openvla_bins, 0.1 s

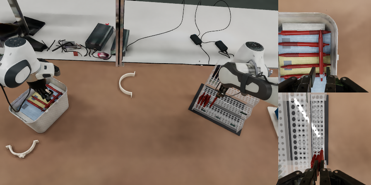R 417 13 1117, -9 56 82, -48 70 -53, 8. L -452 26 1040, -3 59 81, 86 43 -28, 25. Camera 1097, 9 -57 -82

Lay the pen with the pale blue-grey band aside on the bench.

127 128 129 128 128 128 1 128 130 132 128 128 128 73
